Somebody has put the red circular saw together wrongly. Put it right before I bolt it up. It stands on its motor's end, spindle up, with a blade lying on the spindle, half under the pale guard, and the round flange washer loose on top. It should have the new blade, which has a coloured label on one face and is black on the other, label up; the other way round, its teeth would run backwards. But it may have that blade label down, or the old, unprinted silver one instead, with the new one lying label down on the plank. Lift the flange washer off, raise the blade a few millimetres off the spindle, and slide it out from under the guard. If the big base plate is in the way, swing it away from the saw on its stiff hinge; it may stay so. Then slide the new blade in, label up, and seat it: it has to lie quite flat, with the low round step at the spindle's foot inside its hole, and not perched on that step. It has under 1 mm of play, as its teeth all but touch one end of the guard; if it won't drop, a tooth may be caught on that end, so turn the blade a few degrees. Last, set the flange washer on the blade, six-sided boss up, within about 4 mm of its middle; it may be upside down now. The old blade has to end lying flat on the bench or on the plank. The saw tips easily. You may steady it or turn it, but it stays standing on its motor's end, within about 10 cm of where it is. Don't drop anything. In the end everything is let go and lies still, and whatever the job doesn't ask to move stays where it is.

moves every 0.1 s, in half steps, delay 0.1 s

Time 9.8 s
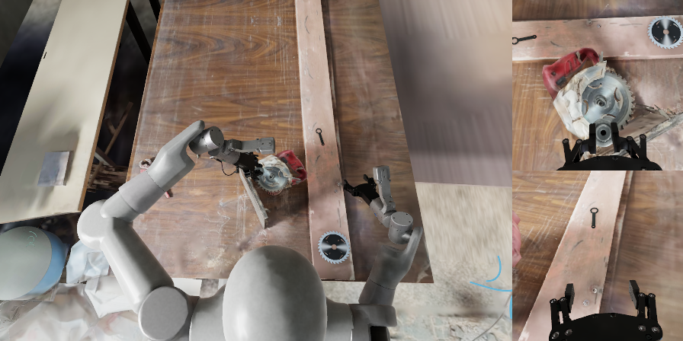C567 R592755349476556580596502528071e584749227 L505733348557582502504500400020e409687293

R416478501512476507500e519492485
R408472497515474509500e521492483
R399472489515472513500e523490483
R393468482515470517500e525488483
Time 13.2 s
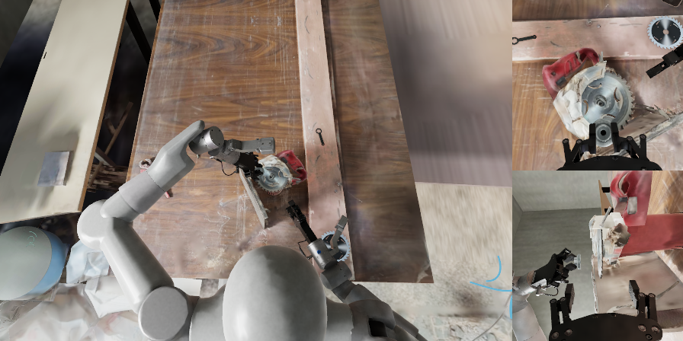C567 R531748322449500586500600500071e616725208 L505733348557582502504500400020e409687293

R491502521500500500485
R489500527502500500476
R487500527502500500483
R487498527502500500479
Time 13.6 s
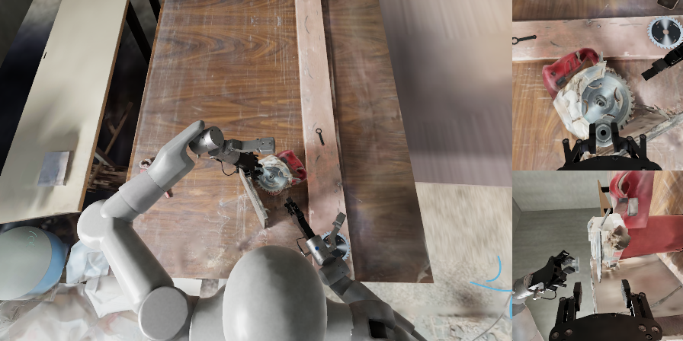C567 R529748326449501586500600500048e614728210 L505733348557582502504500400020e409687293

R487498527502500500487
R487500527500502500486
R487500527500502500492
R487496527502500502493
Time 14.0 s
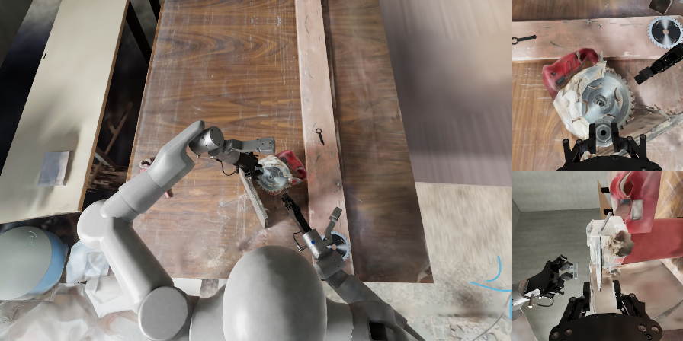C567 R526749331450501586501600499027e611732214 L505733348557582502504500400020e409687293

R488498529
R485498527
R487498525
R491498517
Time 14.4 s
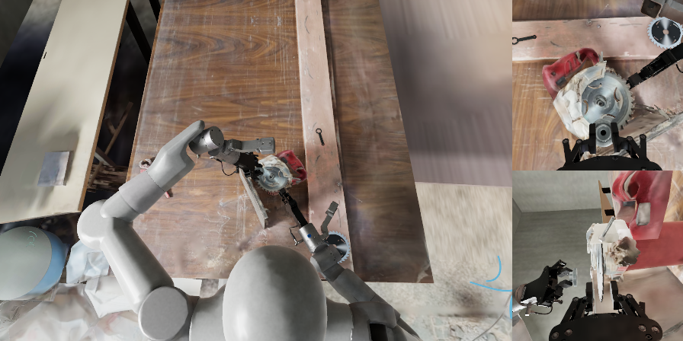C567 R524748336449500586500600500022e608736217 L505733348557582502504500400020e409687293

R493498514
R493500514
R493498514
R495500510
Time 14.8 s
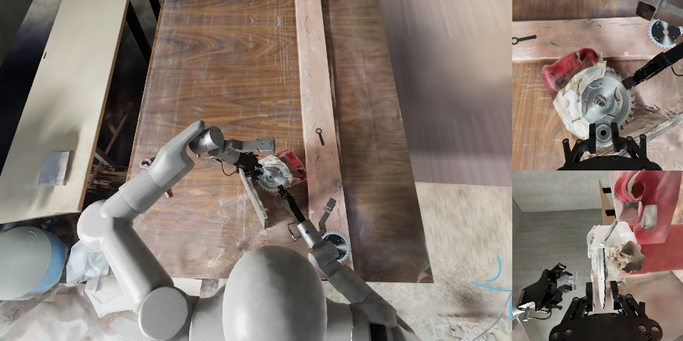C567 R522748338449500586500600500022e607737219 L505733348557582502504500400020e409687293

R494500508
R493500510
R494500508
hold
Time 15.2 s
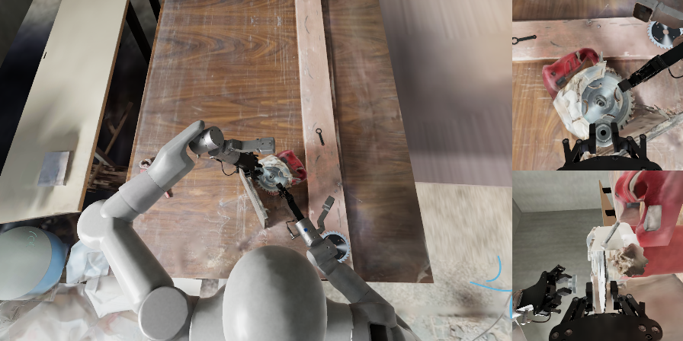C567 R521748340450500586500600500022e605739221 L505733348557582502504500400020e409687293

R500500500500500498478
R500500500500500498478
R500498500500500500490
hold
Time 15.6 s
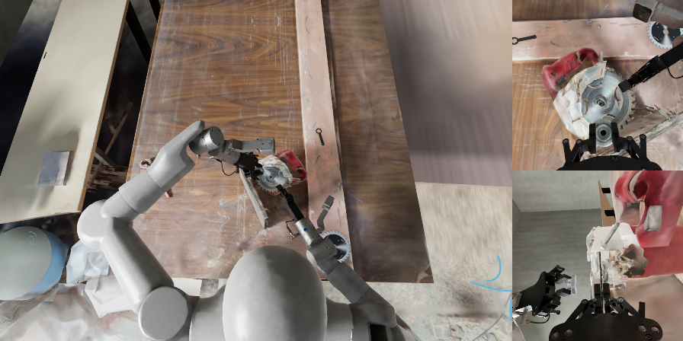C567 R521748340450500586500600500003e605739221 L505733348557582502504500400020e409687293

hold
hold
R500496498
R502496496
R502496498
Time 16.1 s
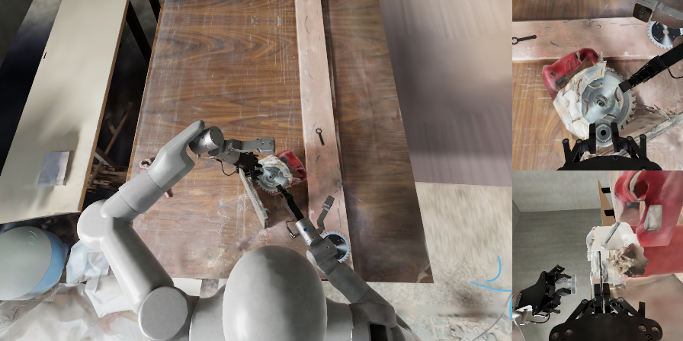C567 R521748340449501586500600499003e605739221 L505733348557582502504500400020e409687293

hold
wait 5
R502498494
R503500488
R503500480
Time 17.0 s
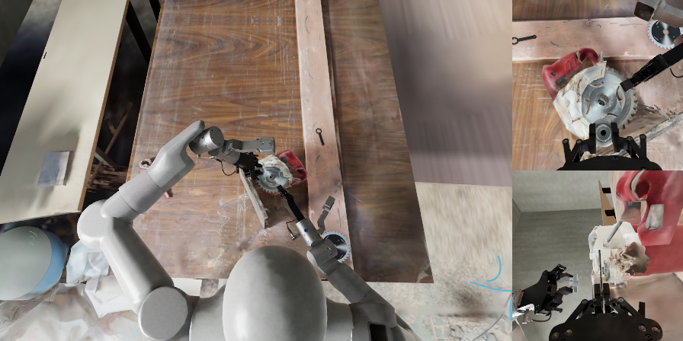C567 R521748339450500586500600500003e606738220 L505733348557582502504500400020e409687293

R503500474
R504500472
R504502472
R506500472
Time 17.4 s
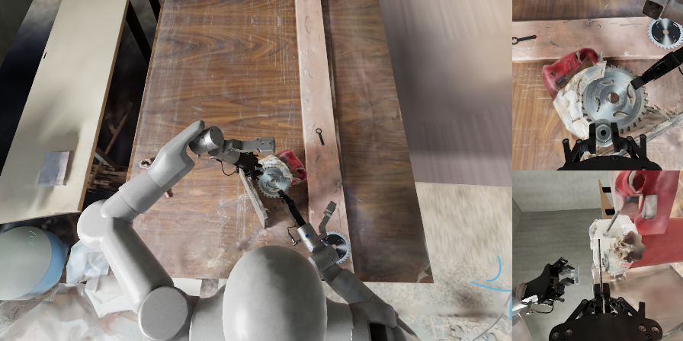C567 R522747334450500586500600500003e608736217 L505733348557582502504500400020e409687293

R508500471
R511502473
R513502473
R515502473
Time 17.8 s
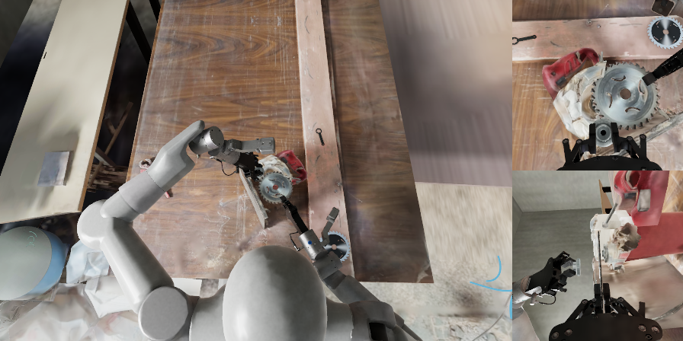C567 R524747329450500586500600500003e610733213 L505733348557582502504500400020e409687293

R515502475
R517504475
R521502477
R525504477500498500499
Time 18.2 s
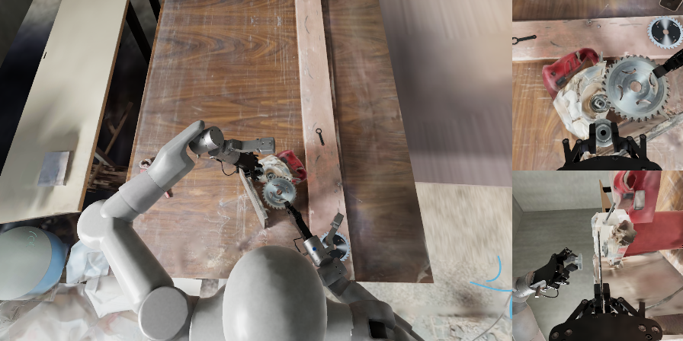C567 R527747324450500586500600500003e614727210 L505733348557582502504500400020e409687293

R527504476
R531506478498496498499
R535504480
R539504480500496498499
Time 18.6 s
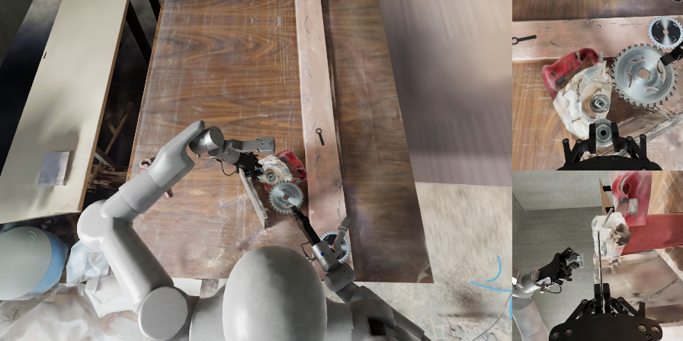C567 R534747320448500586500600500003e620720207 L505733348557582502504500400020e409687293

R541506480500494498499
R539508482
R533510484498496498499
R527510486
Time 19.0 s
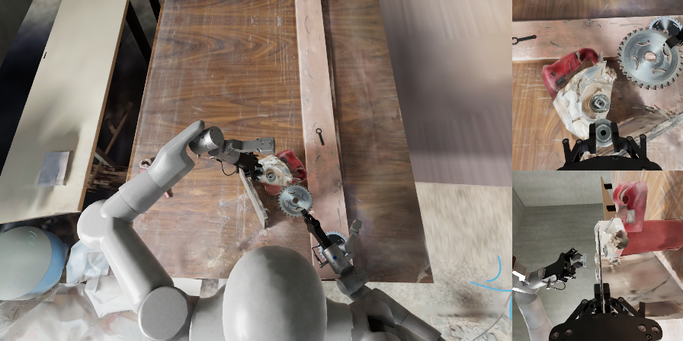C567 R542746317446499584499600501003e625711207 L505733348557582502504500400020e409687293

R518508493
R514508493
R514506493500498498499
R516506493
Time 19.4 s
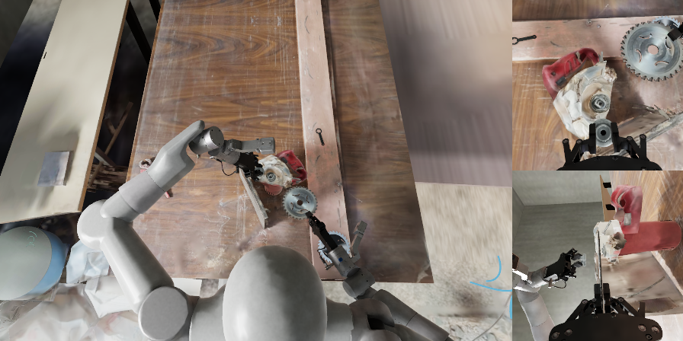C567 R545746315445499584500600501003e628706208 L505733348557582502504500400020e409687293

R516506495
R514506493498498500499
R514506493
R512506495
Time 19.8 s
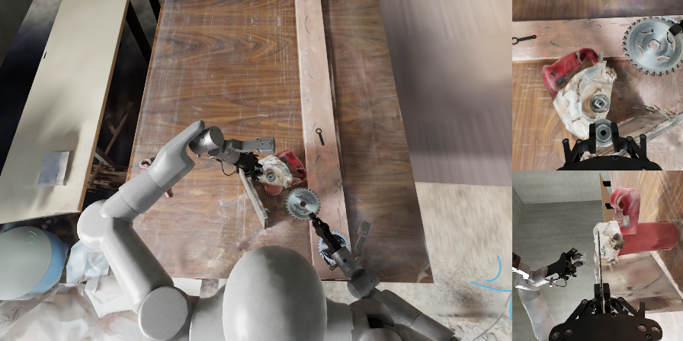C567 R548746314444499583500600500003e630703209 L505733348557582502504500400020e409687293

R506506498
R502504498
R502504500
R502504500
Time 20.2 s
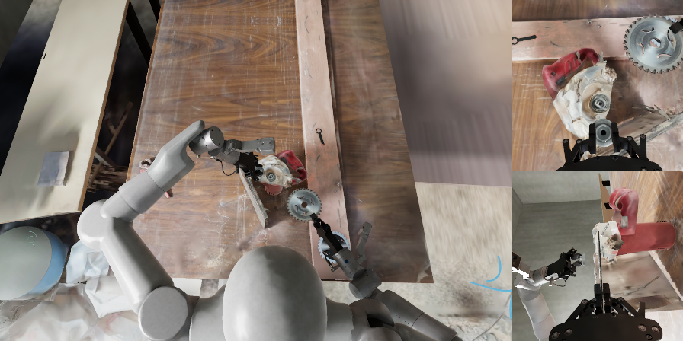C567 R549747314444500583500600500003e630701209 L505733348557582502504500400020e409687293

hold
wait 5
R504504506e498502498
R521514519498500496499e491512488
R546524538496502492499e481526475
